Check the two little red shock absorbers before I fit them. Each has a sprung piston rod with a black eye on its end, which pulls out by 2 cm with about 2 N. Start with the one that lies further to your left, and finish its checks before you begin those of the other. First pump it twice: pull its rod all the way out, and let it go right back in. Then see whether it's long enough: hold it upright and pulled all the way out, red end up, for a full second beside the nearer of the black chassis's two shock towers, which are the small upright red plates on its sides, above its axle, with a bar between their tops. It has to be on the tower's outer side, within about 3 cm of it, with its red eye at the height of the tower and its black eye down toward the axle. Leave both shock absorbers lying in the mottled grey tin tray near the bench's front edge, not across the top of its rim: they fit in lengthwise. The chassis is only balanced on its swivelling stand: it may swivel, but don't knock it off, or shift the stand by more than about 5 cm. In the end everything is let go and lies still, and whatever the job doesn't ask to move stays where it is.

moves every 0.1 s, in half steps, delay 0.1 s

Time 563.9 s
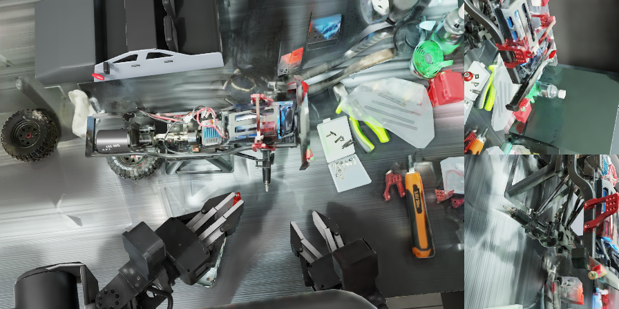C576 R518686268462554575591509540032e601619178 L491669274569529567572483433011e379617217

R520506486483500494500 L482526484484494514490
R523504489481502492500 L478524481482494514490e490486483
R519502492485502494500 L482522484484496512490e492490485
R519502492485502494500 L481522488486496513490
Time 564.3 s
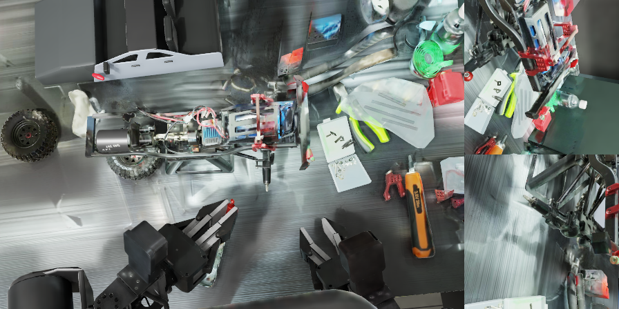C576 R522688265465565567592510539032e603617178 L488672271563541566576481438011e378615216

R521506490481502492500 L480526486484494514490
R521506492481502492500 L476528485482494514490
R514500500489502495500 L483520488487496511490
R514502500487502494500 L481522492486494513490
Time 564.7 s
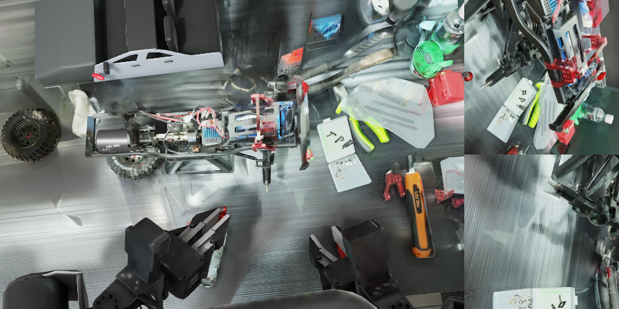C576 R526690262470576558593509536032e603618179 L485676269557553563580481443011e377614215

R517506496481502492500 L479526490482494514490
R520504500483504492500 L477526487482494516490
R513500506489504495500 L483520492486496513490
R512504503487502494500 L485520492487498511490
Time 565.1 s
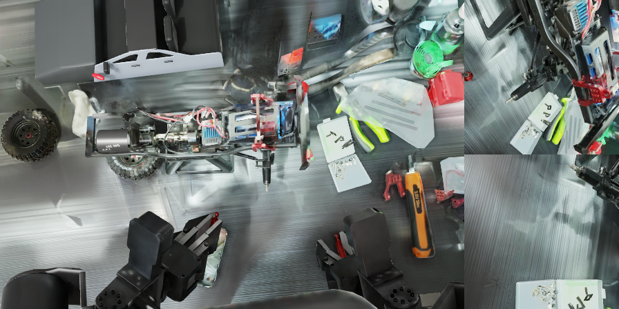C576 R529693259475586545594509534032e599622180 L481680267549565558584481450011e376613216

R512508499483502494500 L481526492484496514490
R516508504483504492500 L481526490482494514490
R511506507489504495500 L487518492489496511490
R509506507489504495500 L487520492489496511490
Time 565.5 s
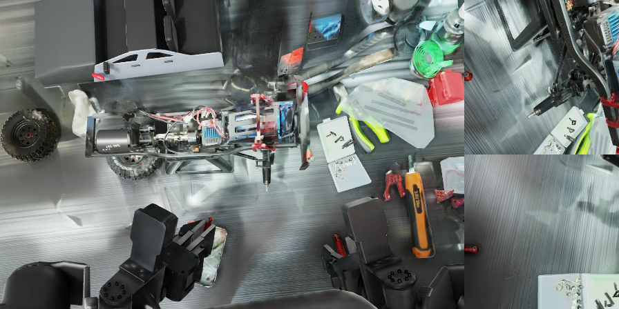C576 R532695258480591536594509532032e593629181 L478684265542574553588483455011e377614218

R510512499481502492500 L483526490482496514490
R509512505481504492500 L483530492482494516490
R507506511489504495500e476532531 L486522498489496511490
R503504508492504497500e508514531 L489522495487498511490
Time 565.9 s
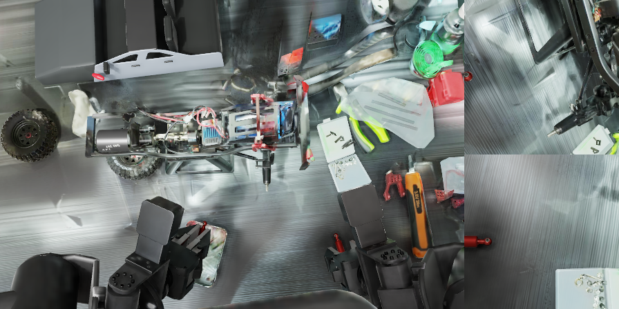C576 R533697257485596524595508529032e584636185 L476688264534582546590485460011e378616220

R506508503493500495500 L483526494484496512490
R500508502494500497500 L486524496486496513490e511516505
R500506502494502499500e516504522 L485524494486496513490e511516505
Re533494524 L493516495491498507490
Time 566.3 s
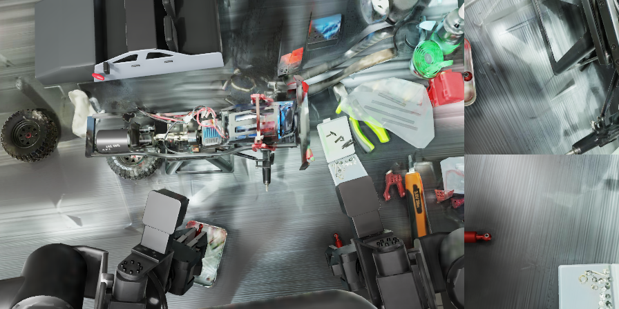C576 R534698257487597518596507528032e586638190 L474692263526589538593488465011e380618223

L493516495493498507490
L491518495491498509490
Re532488518 L491520495489498509490
Re542484523 L490518497491498509490
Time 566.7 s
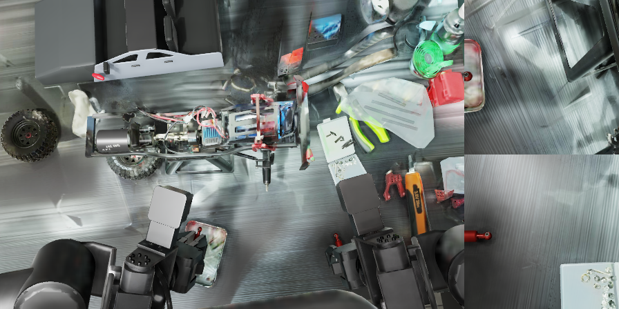C576 R534698258487597518596508527032e590637192 L473695262522592533594490468011e382620224

L490516497491498507490
L492514497493498507490
L490514499493500507490
Re521492512 L494510495496502504490
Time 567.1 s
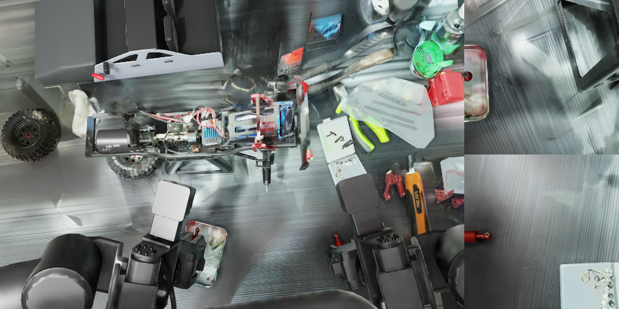C576 R534698257487598518596507528032e595635195 L472697261517594529595491470011e384621226

Re522490515 L494510499497500506490
L494512495493498505490
L495514493491500505490
L492514497493500507490
